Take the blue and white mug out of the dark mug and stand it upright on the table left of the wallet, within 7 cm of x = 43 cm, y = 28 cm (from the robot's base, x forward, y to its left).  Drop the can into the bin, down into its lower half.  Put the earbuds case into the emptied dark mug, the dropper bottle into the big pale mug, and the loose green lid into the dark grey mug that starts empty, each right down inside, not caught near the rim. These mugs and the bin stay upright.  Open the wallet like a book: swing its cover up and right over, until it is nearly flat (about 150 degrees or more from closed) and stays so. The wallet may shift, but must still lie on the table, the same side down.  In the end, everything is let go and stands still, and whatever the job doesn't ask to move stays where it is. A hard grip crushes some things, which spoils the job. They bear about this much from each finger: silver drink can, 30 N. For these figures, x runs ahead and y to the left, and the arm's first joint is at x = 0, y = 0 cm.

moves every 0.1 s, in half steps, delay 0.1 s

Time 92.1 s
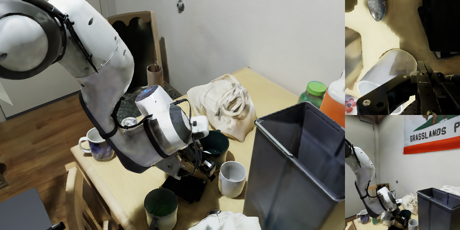C541 R530688395552585491446541573000e438550354

R502530502
R502528504
R502524506
R502516508
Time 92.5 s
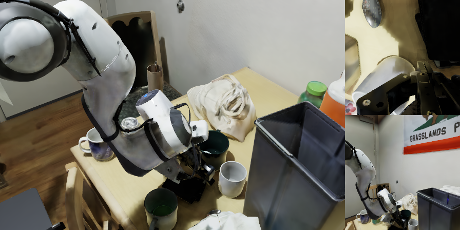C541 R530692394552585489447542573000e438553356

R502510508
R502504508
R502502506
R500500506
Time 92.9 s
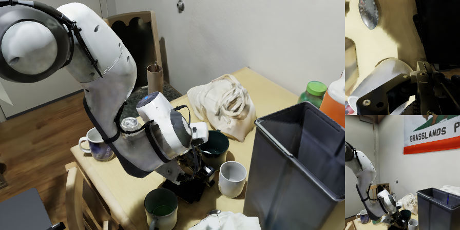C541 R530694394552584489447543573000e439554357

R500500506
R500502504
hold
hold
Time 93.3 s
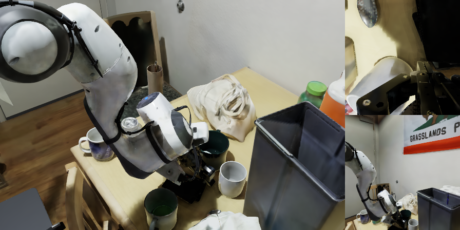C541 R530694395552585491446541573000e439554357

hold
hold
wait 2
R492500502506494508500
R484502505515490515500
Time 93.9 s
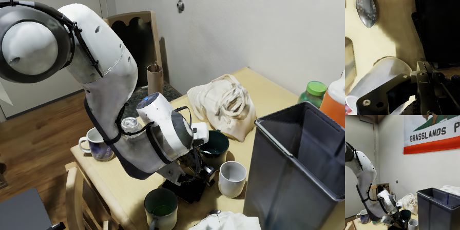C541 R530694395552585492446541573000e439554357

R476502505519484523500
R466502504522478527500
R456500506522474531500
R446500509522472531500
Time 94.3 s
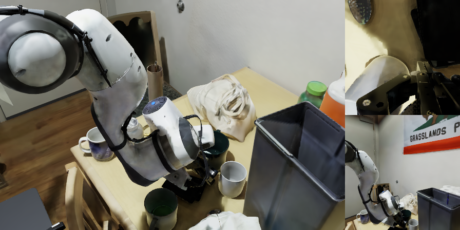C541 R530695397546589503438530572000e445554351

R439500511520468529500
R435500512518464529500
R432500510515462525500
R432500510513462525500
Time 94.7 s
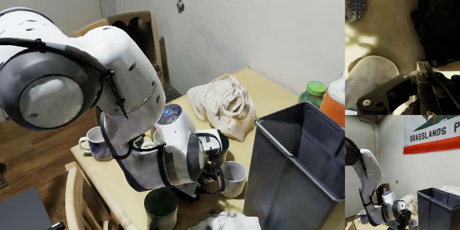C541 R527695399533593518425515564000e455553337

R438502507507466520500
R444502509503468516500
R447504511501468512500
R445504513499468510500
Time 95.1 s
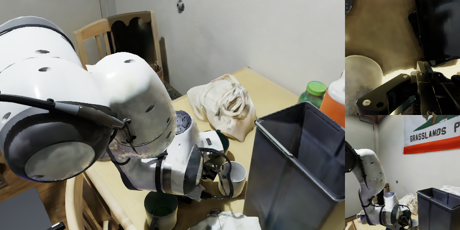C541 R521694401522593529414505550000e462555322

R452506509498476508500
R460506504498484508500
R468506500496490506500
R470506498496494506500
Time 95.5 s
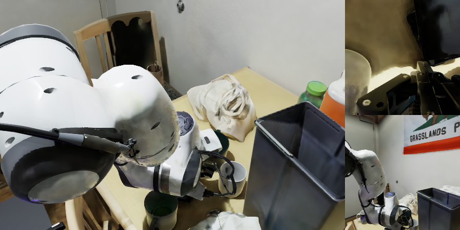C541 R519694402518593531410503544000e464556318

R472506498496494506500
R472506498496496506500
R476506495496496504500
R478506493496496504500
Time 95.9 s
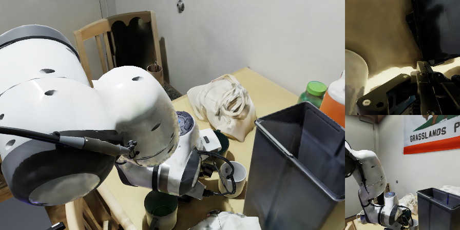C541 R518694403517593531410502543000e464556318

R480506493496496504500
R482504493
R484504493
R486504493
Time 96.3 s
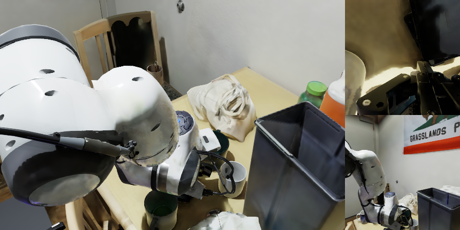C541 R517694403516594531409502542000e464556318

R488504493
R490504493
R492504492
R494504492
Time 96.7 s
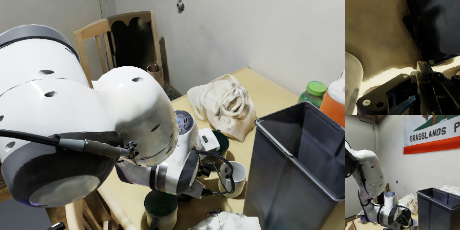C541 R516695403516594531409501541000e464556317

R494504492
R506498494
R516494495
R518472493
R520452493
R513438487502508504500
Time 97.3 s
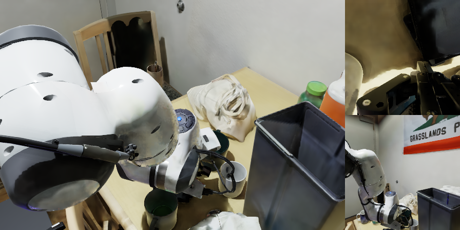C541 R516694403514594530409500541000e464555315

R507428478503514510500
R494432464503528524500
R485440453504538534500
R479452443506546542540
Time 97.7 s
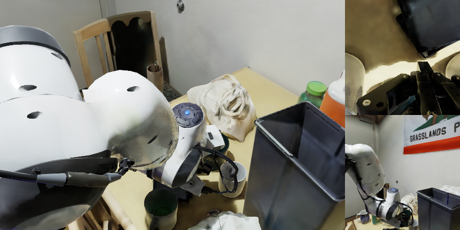C541 R514688401506595531413490549000e463553308

R474460437507548546540
R479472439507550550540
R485480447509552550540
R500492458509550546540
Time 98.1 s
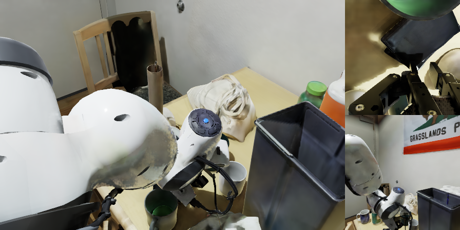C541 R507684391487593534436466569031e462552295

R508502465508546542540
R522514471506534530540
R533520474505524516535
R539514486502516506526
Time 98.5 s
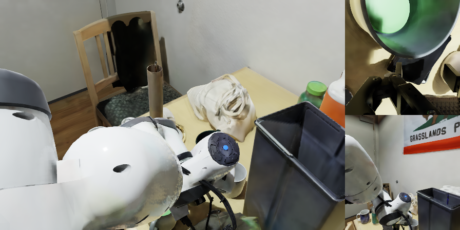C541 R504685385477589539453454576063e463555287

R538506494500512502516
R538500498500508498507
R538496498498508498500
R538496496498506496500
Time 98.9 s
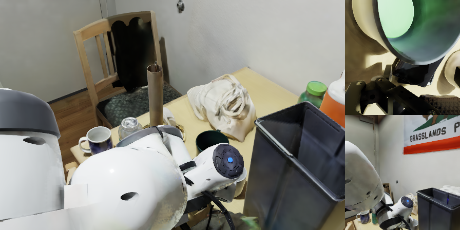C541 R504687384475587542457452576084e464557285

R536494496498506496500
R532496496498506498500
R520500497
R510502497
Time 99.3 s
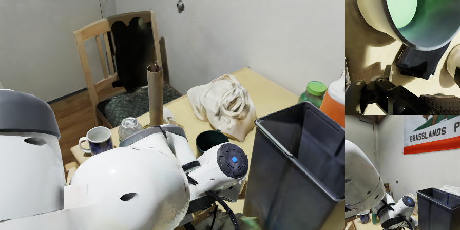C541 R508686384477588542458452577084e464558285

R502504500
R498504502
R498502502
hold
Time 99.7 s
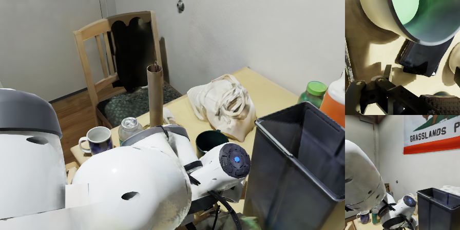C541 R509687384477588542459453578084e464558285

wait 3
R496506500
R494510500
R492516502
R492512502
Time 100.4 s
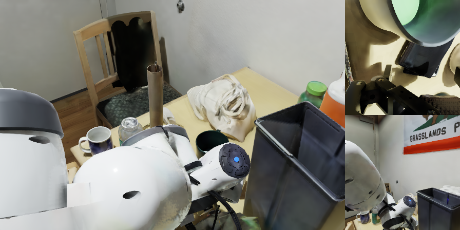C541 R509687384477588541459453578084e464558285

R494514506
R496514508
R499516510
R501516510
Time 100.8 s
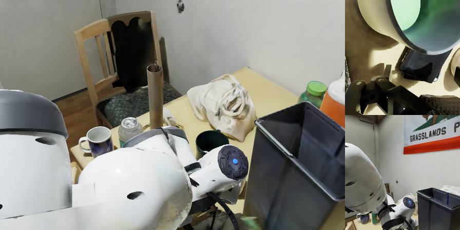C541 R507689384476588541460452578084e465559286

R503516510
R503514510
R504514508
R504514508
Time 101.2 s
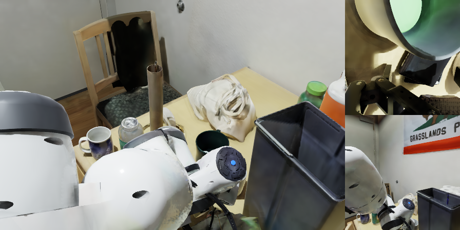C541 R507691385476588541460452578084e466560287

R506514506
R506514504
R506514504
R506514504
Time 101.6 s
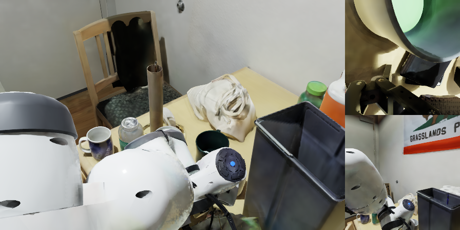C541 R507692385476588541460452578084e466561288

R504514504
R504514504
R504516504
R504518504
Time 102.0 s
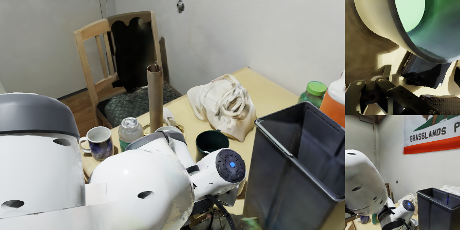C541 R507693385476588541460452578084e467561288

R500500500500500500500
hold
hold
hold
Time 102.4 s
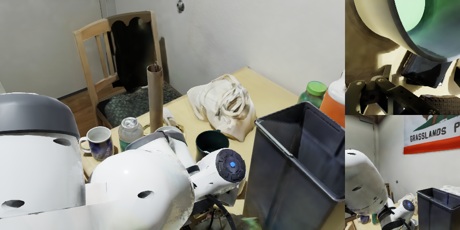C541 R507693385476588541460453578084e467561288

hold
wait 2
R498500506
R497500512
R495500518502500498500
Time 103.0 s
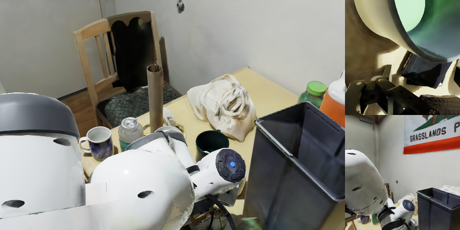C541 R507693385476588541460453579084e467561288

R495500522
R495496524502500496500
R495494524
R497488522
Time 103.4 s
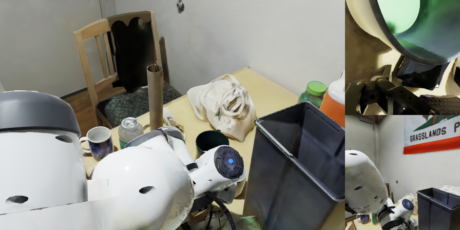C541 R505693387475588540459453578084e467561289

R499482518
R499474514
R499466512
R496460508
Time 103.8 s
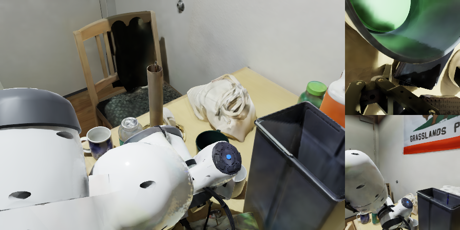C541 R505692390475588541459452578084e467561290

R494456502
R492454496
R485454491
R479454487
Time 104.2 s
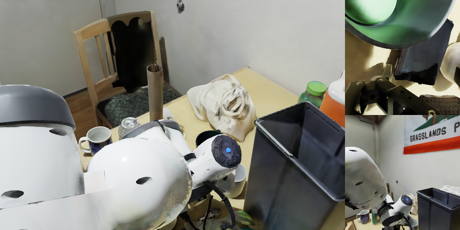C541 R505688392476588542459452577084e466559289

R475454485
R471454486
R469454486
R467456488
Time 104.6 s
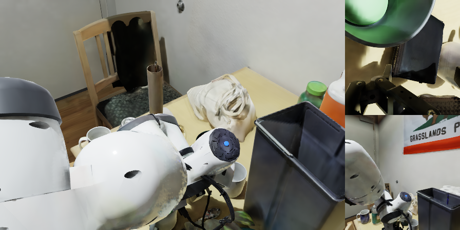C541 R504683392477587543458452577084e464557288

R465458488
R463460488
R463462486
R459464486
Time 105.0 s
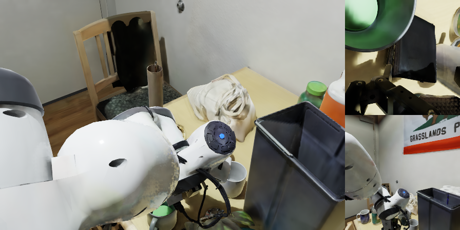C541 R502679393477587543458451577084e462553287

R455464487
R449466489496498498500
R443468489
R439472485496486498500
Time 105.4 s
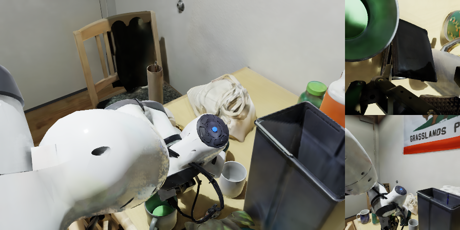C541 R497675393476587543458451576084e459550286

R437476484496476498500
R435480480496466498500
R435482480498460496500
R431486478498456496500
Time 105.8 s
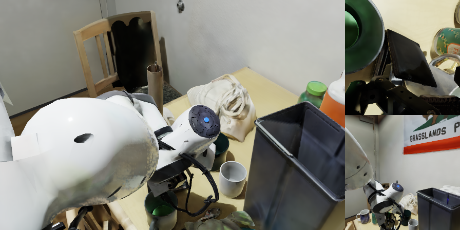C541 R489672393471587539450451572084e456547286

R427490476500454496500
R424494474500452494500
R422498474500450494500
R418502473500452494500
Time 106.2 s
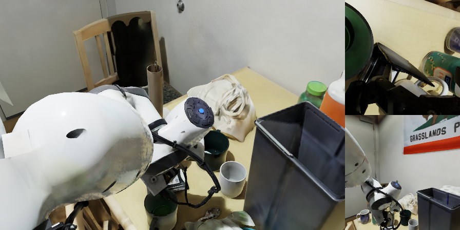C541 R478670392462587531434451557084e456546285

R418506473500452494500
R418512473500456494500
R420516472500458496500
R445512477500470496500
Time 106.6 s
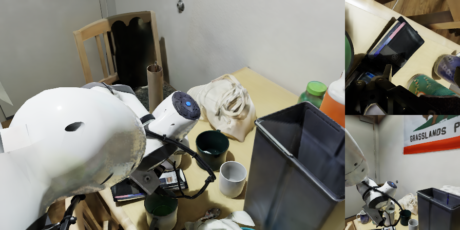C541 R466672390457587523424451543084e455546286

R467508482500480496500
R485502487500488496500
R491500490500492496500
R493500490500494496500
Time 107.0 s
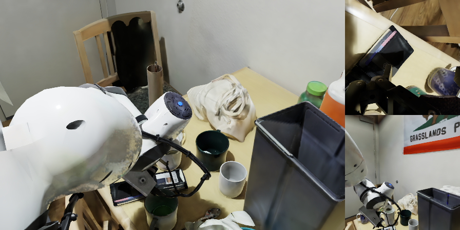C541 R463673388455587520422451538084e455546286

R493498490500494496500
R496498492500494496500
R498498492
R500498494
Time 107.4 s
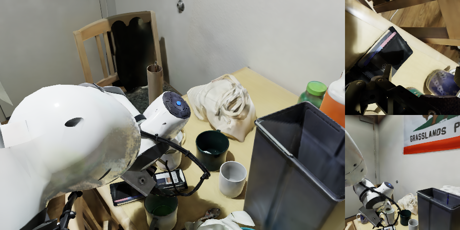C541 R462673388456587519420452536084e455545286

R502498496
R502498498
hold
hold
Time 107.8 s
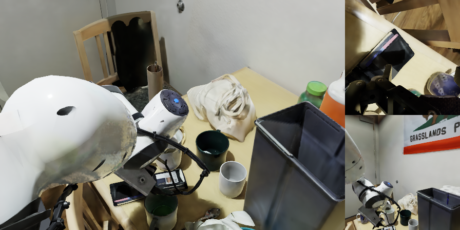C541 R462673387457589517419453535084e454544287

R498500504
R498500504
R498500506e498496504
R498500506e498496504
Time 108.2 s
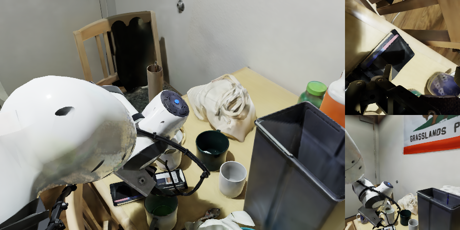C541 R462673387456588518419453536084e454544287

R500500504
hold
hold
hold
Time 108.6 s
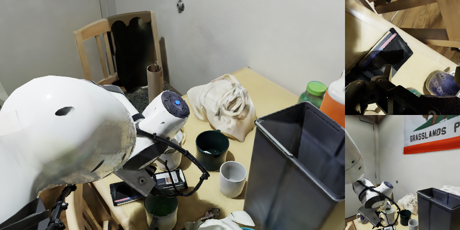C541 R462672387456588519420452535084e453544287

R506484500496500500500
R510464497494500502500
R520434497490500507500
R528408492488498509500
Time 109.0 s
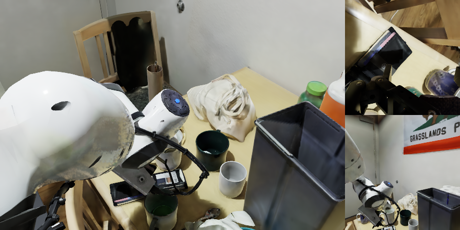C541 R462671388456588519420452536084e452543287

R535392488487500511500
R539386486485500511500
R535398486487500511500
R531412488487500511500
